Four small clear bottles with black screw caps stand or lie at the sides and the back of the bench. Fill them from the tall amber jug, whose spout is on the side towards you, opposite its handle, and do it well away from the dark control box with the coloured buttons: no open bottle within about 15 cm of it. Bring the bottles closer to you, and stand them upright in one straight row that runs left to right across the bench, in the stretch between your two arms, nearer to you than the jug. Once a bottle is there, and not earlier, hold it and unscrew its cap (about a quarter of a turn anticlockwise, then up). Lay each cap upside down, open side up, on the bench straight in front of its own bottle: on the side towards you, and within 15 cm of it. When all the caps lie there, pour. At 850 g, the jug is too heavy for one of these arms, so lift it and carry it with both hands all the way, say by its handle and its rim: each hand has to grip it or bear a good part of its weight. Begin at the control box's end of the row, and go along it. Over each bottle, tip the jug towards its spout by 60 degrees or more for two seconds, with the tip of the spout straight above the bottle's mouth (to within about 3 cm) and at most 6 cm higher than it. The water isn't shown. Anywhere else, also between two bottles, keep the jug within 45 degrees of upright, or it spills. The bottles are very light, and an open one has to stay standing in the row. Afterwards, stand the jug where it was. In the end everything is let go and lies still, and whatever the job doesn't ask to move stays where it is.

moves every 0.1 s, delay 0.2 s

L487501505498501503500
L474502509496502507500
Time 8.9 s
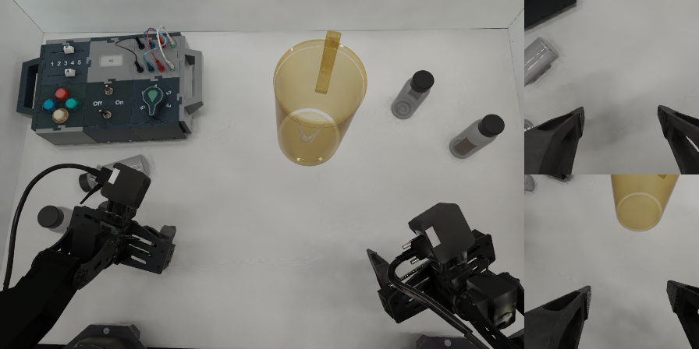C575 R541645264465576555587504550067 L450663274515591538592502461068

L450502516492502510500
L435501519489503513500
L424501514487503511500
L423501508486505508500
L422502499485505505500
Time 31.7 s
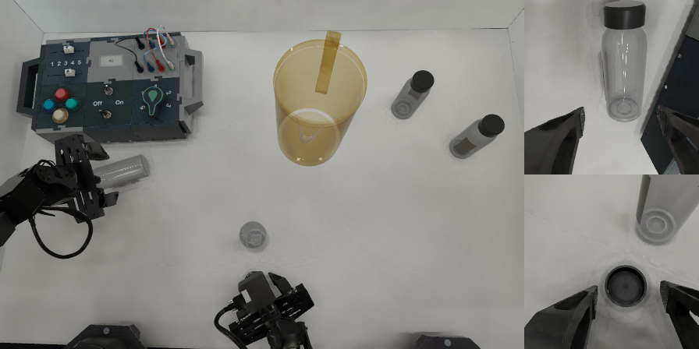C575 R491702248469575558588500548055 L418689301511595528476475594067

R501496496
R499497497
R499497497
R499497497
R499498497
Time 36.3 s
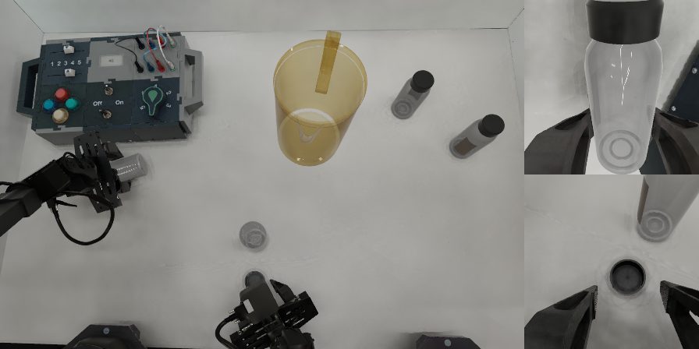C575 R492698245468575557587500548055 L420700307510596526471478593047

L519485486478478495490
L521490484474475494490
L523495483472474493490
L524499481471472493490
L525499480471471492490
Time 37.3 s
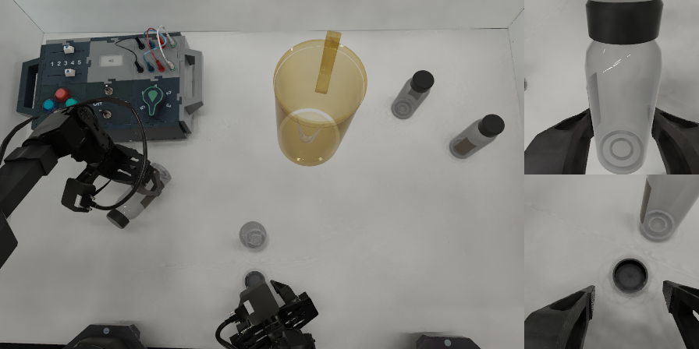C575 R491695244464576555586504550063 L439693293532589468417543536047

R484423496482492525500 L524497483471469491490
R483423498483490522500 L524496483471469490490
R482437501486489514500 L525496483470468490490
R485455507490491506500 L516497486479479493490
R483456512491489500500 L517497486479479493490
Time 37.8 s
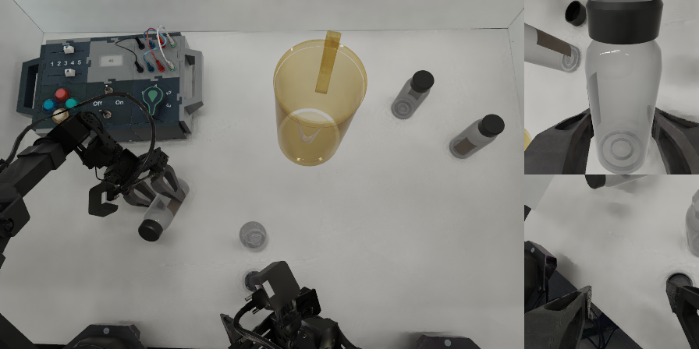C575 R485666241434569530572545553066 L450692285560566455420555475047

R481463522492486489500 L521496483475475492490
R479469532491486481500 L524497481470470491490
R481491542492490470500 L525496481469468490490
R483507547494493464500 L525496482469468490490
R485524552498497461500 L525496483469468491490
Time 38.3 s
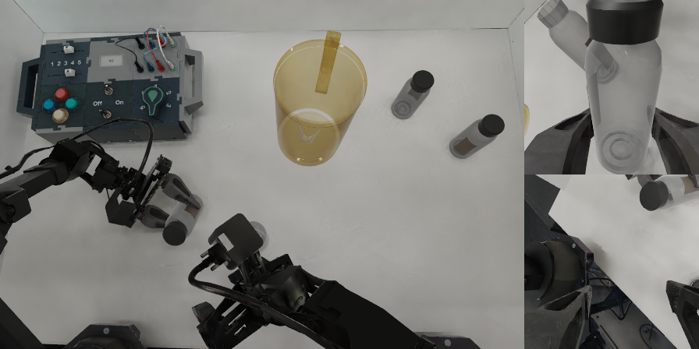C575 R477650247439579505567547558066 L460692279582543462444545430047

R486533555500501460500 L525497483469468491490
R488532547502503467500 L522502485472471492490
R491527536503504475500 L518507487475474493490
R493512521503502487500 L511513490483483495490
R495502510502501496500 L506518493490491497490
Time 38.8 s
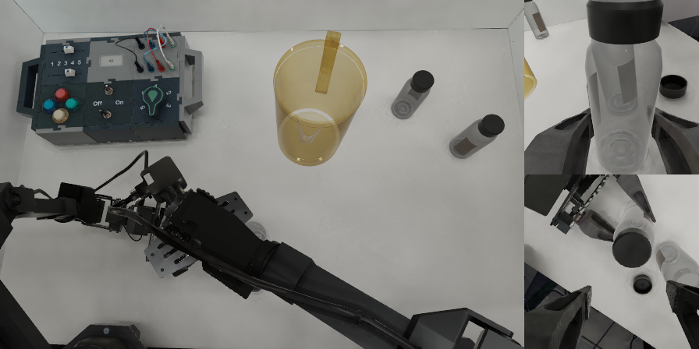C575 R472663266491600499581508558066 L471693273597522490487512402047

R495496505 L503514494495496498490
R496494504 L502508495497499499490
R496495504 L501503496
R496495504 L501502496
R497496503 L501501497
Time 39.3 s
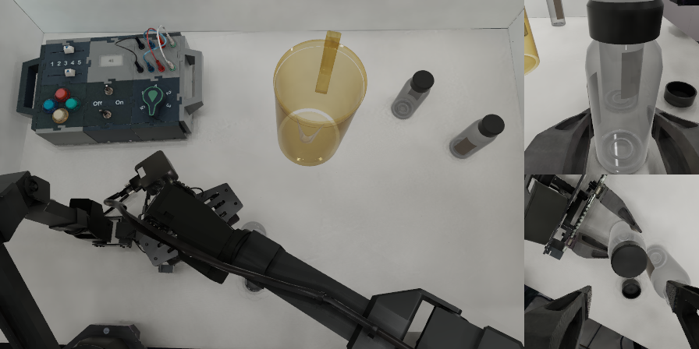C575 R471666269499600500582500557066 L473698271598518499499501400047

R499498502 L501501497
L501501496
L501501496
L501501496
L501501496
R501506501 L501501496
R501512503 L501501496
R503524503 L501501496
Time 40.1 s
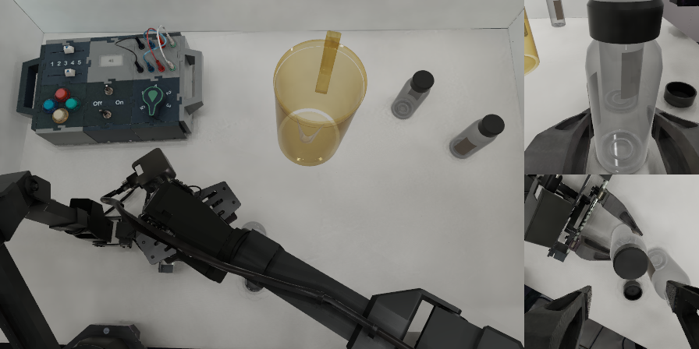C575 R470665270498600501582501557066 L473698271598517499499501400047

R506533504 L501501496
R507533503 L501501496
R506528502 L501501496
R505520500 L501501496
R505515500 L501501496
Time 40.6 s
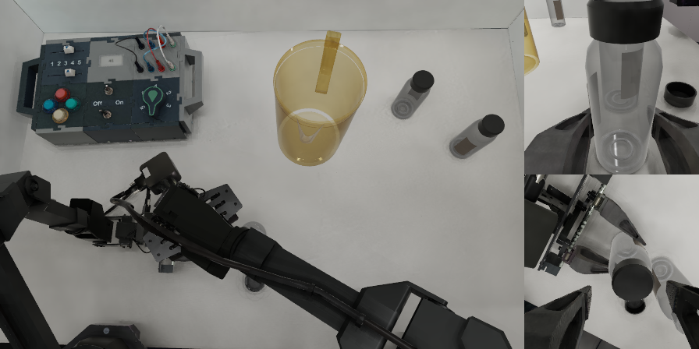C575 R469674271497600502583501556066 L473698271598517499499501400047

R505509500 L501501496
R505506499 L501501496
R505504499 L501501496
R505504499 L501501496
R505504499 L501501496
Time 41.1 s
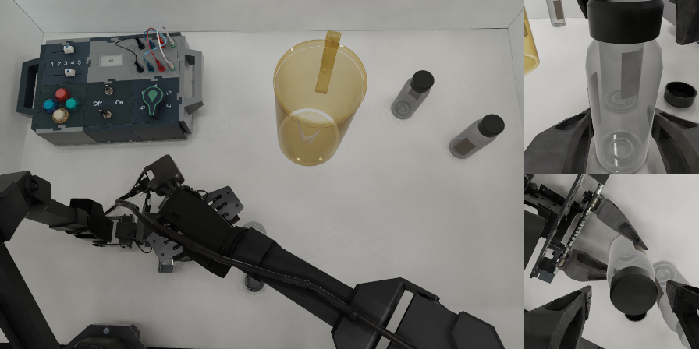C575 R469678271497600502583501556066 L473698271598517499499501400047

R505503500 L501501496
R504503500499499499461 L501501496
R503501501500500499461 L501501496
R501501500500500499475 L501501496
R500501499500500499489 L500501497
R501501499500500499489 L500501497
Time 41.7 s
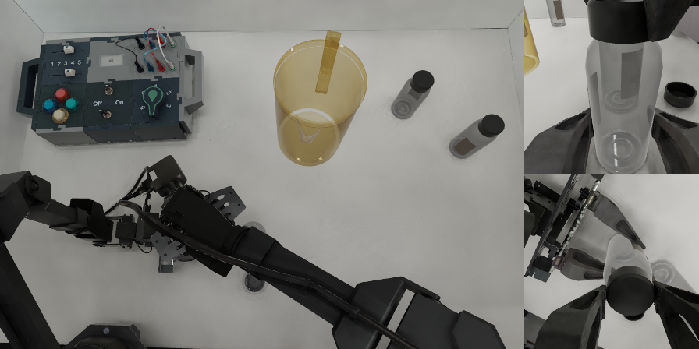C575 R470679271498600501583501556039 L473698271598517499499501400047

R501501499500500499489 L501501496
L500501497
L500501497
L500501497
L500501497
R500501499500486500490 L500501497
R500501499500472500490 L500501497
R500501500500454500490 L500501497
R499501500500444500490 L500501497
R500500500500439500490 L500501497
R499501499499439500490 L500501497
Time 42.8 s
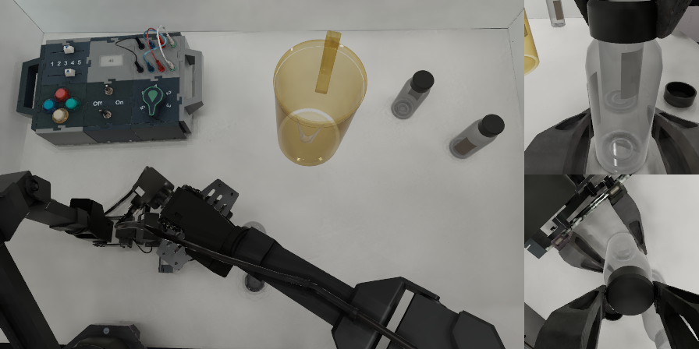C575 R471679272498600502553500585039 L473698271598517499499501400047

R499501498499439500490 L500501497
R499500498499439500490 L500501497
R498499497499439500490 L500501497
R499498497499439500490 L500501497
R499496496499453500490 L500501497
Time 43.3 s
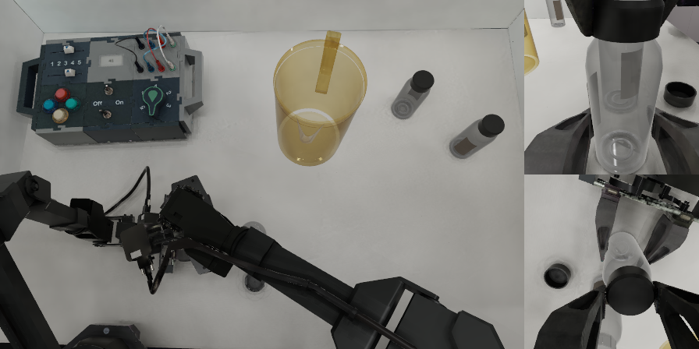C575 R471678272498600502457498590039 L473698271598517499499501400047

R499494496499467500490 L500501497
R499491496499483500490 L500501497
R499486495498493500490 L500501497
R499478496498500504490 L500502497
R499472496497503507490 L499502497
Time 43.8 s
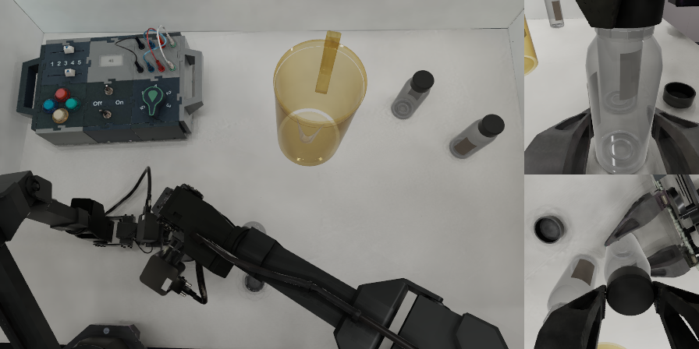C575 R471677272498600501415498552039 L473698271598517498498501400047

R501468496493511517490 L499501498499499500521
R503470496490518524490 L499501498499499500521
R505472500489524530490 L499500499499499500514
R506474500487527533490 L499498499
R506474499487528535490 L492495500
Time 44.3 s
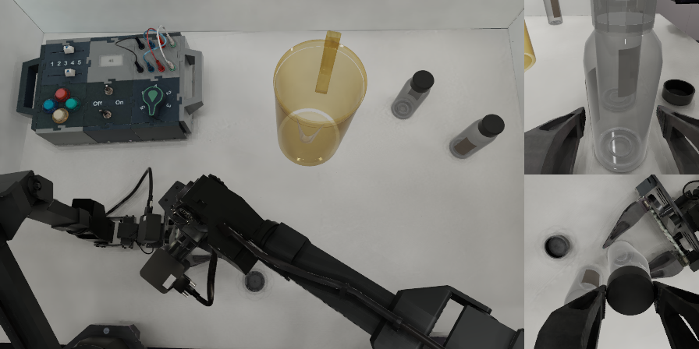C575 R472669270481598493424490564039 L473699270598518498498501400066

R505473499486529535490 L485493500
R505474500486530534490 L475487501498499499500
R506476501486530533490 L468481501497499499500
R507477503486529531490 L469473502491497498500
R507478504486528530490 L474469501485496498500
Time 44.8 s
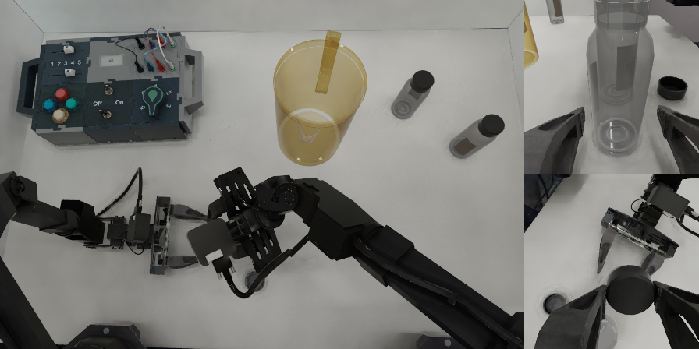C575 R477661269434575492463477590039 L467697270598518498499498400067

R508479504486528529490 L483463499476494497500
R509480505486528528490 L489458499469492497500
R510480505486528529490 L493455499466491496500
R511480505485528531490 L494454500465491496500
R512479505484529532490 L494454500464491496500
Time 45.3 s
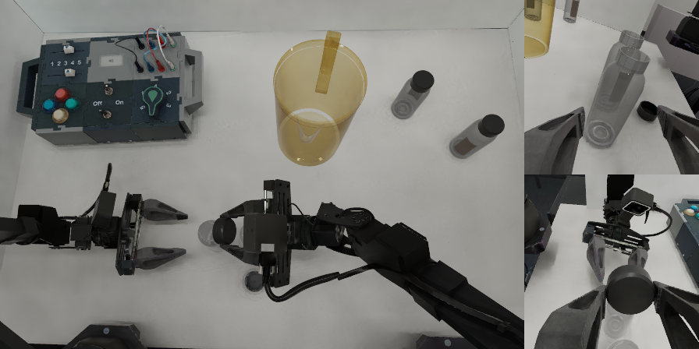C575 R480654269409541511507488599039 L458683271599515502508462408067

R512479503484529533490 L494454500464490496500
R511485502488524526490 L498455500465490496500
R511491503491520520490 L502456500465490497500
R508497504495512511490 L516459500465490497500
R505501502497506504490 L528460499465490496500
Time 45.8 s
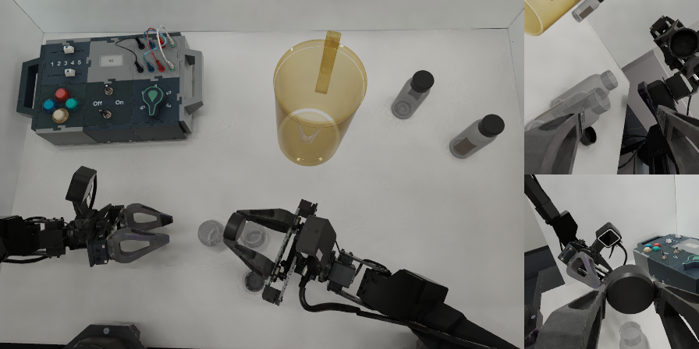C575 R485646270409504542542520589039 L456664271599515509517415450067

R503503502499503501490 L545464496465491496500
R502503501 L555467495466491496500
R501503499 L550473495473493496500
R501503498 L540478496480494497500
R501502499 L522487499489496498500
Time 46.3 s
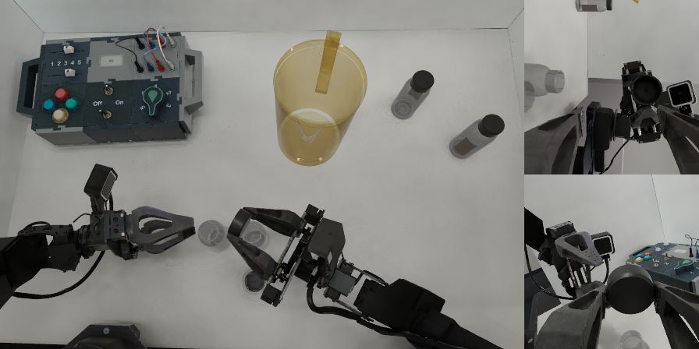C575 R486645271413498549547526584039 L472649269597518515516402509067

L510493500497498499500
L502497502
L501499502
L501499502
L501499501
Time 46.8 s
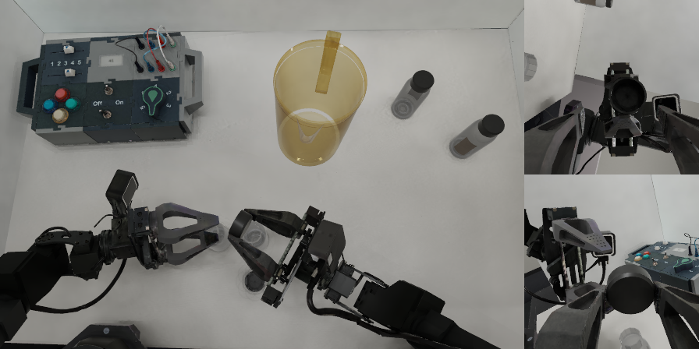C575 R486646270413499549547526584039 L479645268597518517514404523067

hold
hold
hold
L508499502
L515498503
L521498504
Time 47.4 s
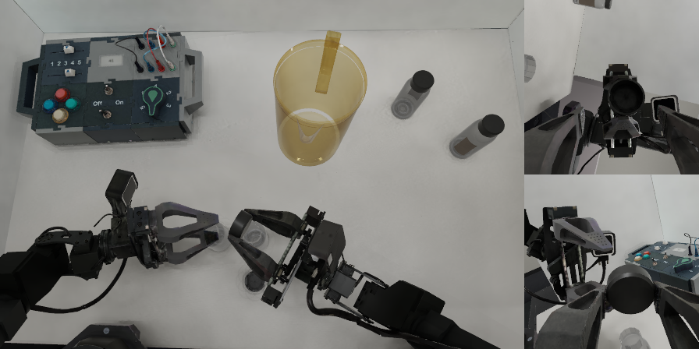C575 R486646270413499549547526584039 L479645269597518517514404523067

L524498506
L519498506
L513500505
L505499506
L502499505
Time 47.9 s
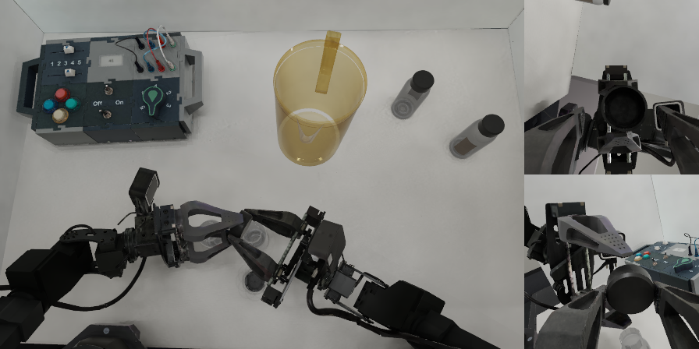C575 R486646270413499549547526584039 L488645269597518516514404523067

L501498504501500500461
L501498503501500500462
L501498503501500500476
L500499503501500500490
L500499503501500500490
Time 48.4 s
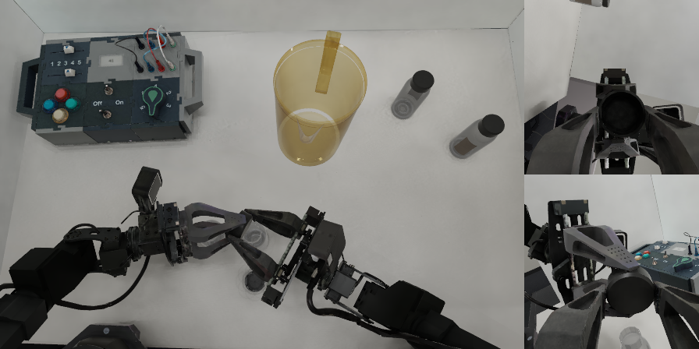C575 R487646270413499549547526584039 L489645270597518517513404524039

L500500502501500500490
hold
hold
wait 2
R499500499500499500529
R499500499500499500529
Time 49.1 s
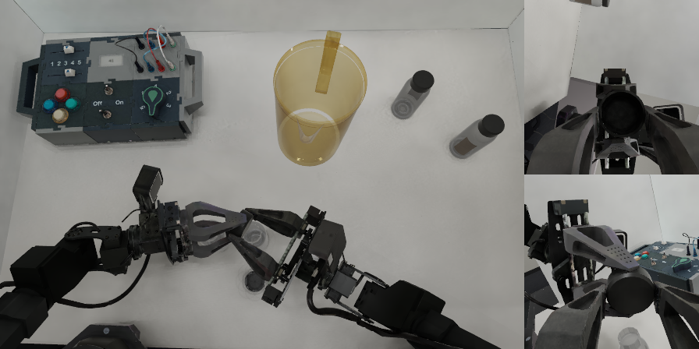C575 R487646271413499550548526584039 L489644270597518517514404523039

R500500500500500500520
hold
R500499502
hold
hold
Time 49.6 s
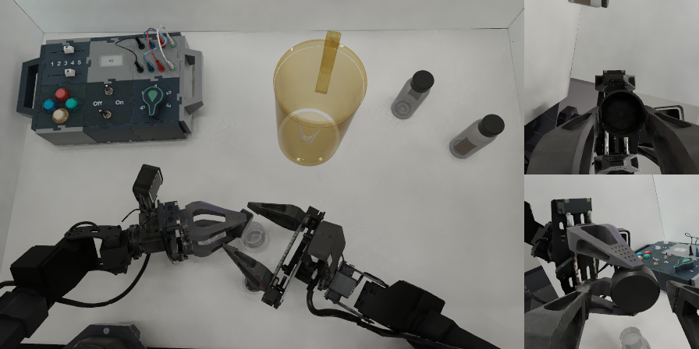C575 R486646270413499549547525585066 L489644270597517517514403522039

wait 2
R512501495 L490499498500498499490
R524501490499500499500 L480497496501497498490
R542506490491502497500 L477501492507487496490
R555512495484504494500 L480505489513478494490
R560522505476509488500 L487511486518474498490
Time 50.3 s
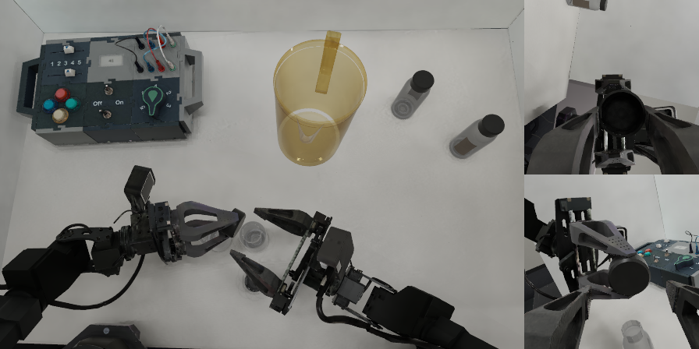C575 R491646267412501548546527584066 L485644270596516521511403521039

R560529513472513483500 L490516487520472504490
R559535517472518479500 L492519485521476513490
R560537518474521476500 L492521485520479519490
R560536518478524474500 L491522487520484524490
R561532522483527473500 L491522486519488527490
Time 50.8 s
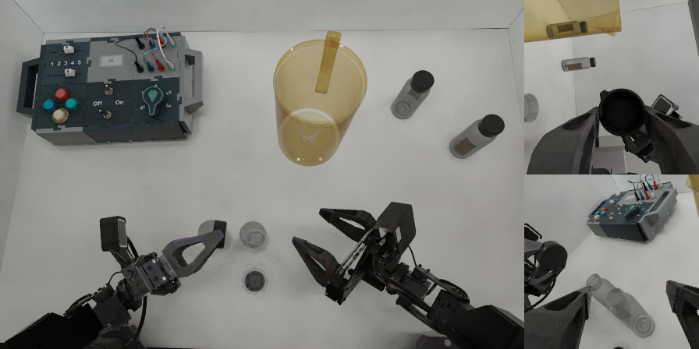C575 R515655271425536556567546559066 L480648266581505558514402489039

R560529523488528472500 L489522487517490529490
R561528524492529471500 L490522486516493531490
R555526520495527472500 L490522486514495532490
R538517516500518479500 L492516491508497521490
R539516518504517477500 L492516491507497521490
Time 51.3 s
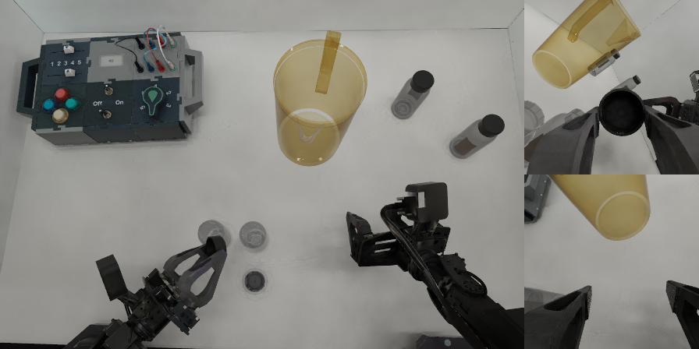C575 R541669278474572564596525511066 L478655262566514574556425464039

R548519521508519472500 L489519492508496528490
R556523523511522468500 L492522486507498534490
R557521524516519469500 L492521487501495532490
R556519525520516471500 L492520488496491531490
R554519525523512478500 L491521488487486528490
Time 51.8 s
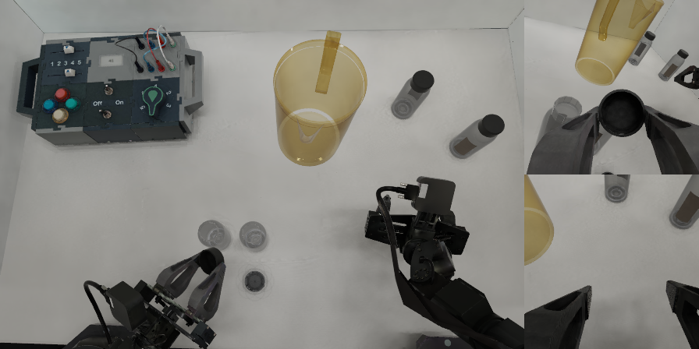C575 R562679285524568569597490476066 L475662258552528580583462459039

R554519524525509484500 L490522488481482525490
R555520523528508494500 L492524489476480519490
R554521521530506501500 L494526490475480514490
R544517516527504506500 L496532494479483509490
R533513510522502507500 L499537497484488505490
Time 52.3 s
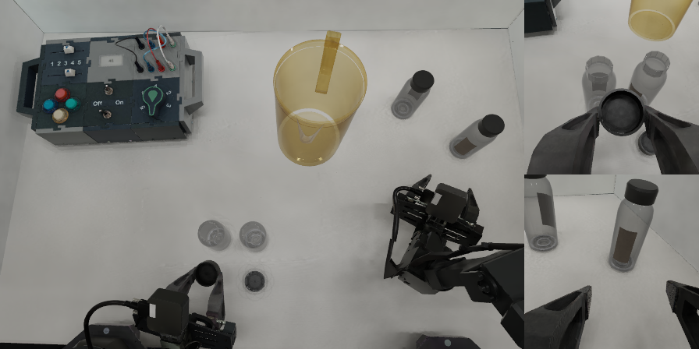C575 R586689295552532579586482451066 L472671253517561577598494484039

R516506505513500504500 L500545500490494503490
R507501502506499501500 L500551502495497502490
R502498500 L499554503
R503498499 L498555503499502502490
R503498498 L496548503499503503490
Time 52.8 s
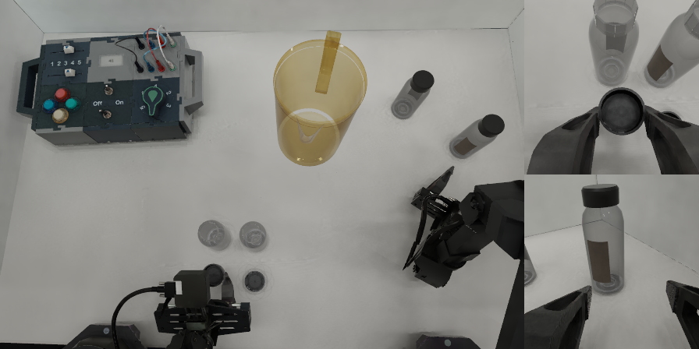C575 R596694299552516584585500447066 L472690253501576565600497501039

R503498498 L497540502499504503490
R503498498 L497525501499503502490
R502499498 L498515500
L497507500
L497502500
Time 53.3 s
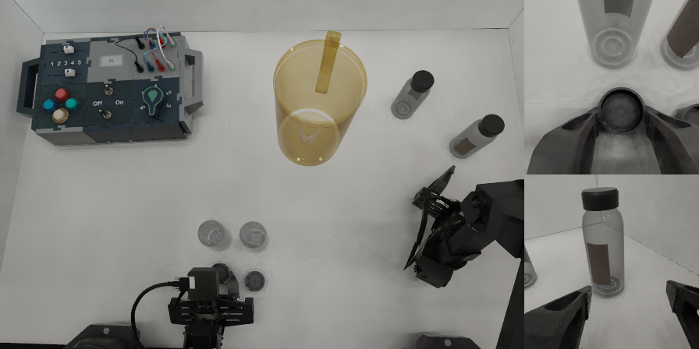C575 R596694299552515584585501447066 L472707253501577564600499499039

L496502500500500501518
L496502500500500501518
L496502499499500501512
L493501498
L493501498
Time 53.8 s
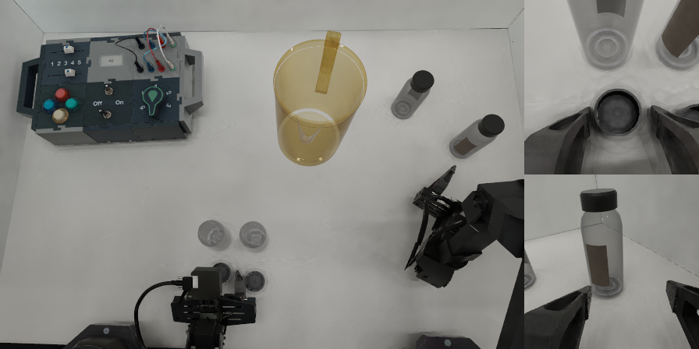C575 R597694299552515584585501447066 L473708254502576565600499498055

L493502498
L493501498
L494490493
L494479488500499501500
L496472484
L494471481
L492481488
L492491494
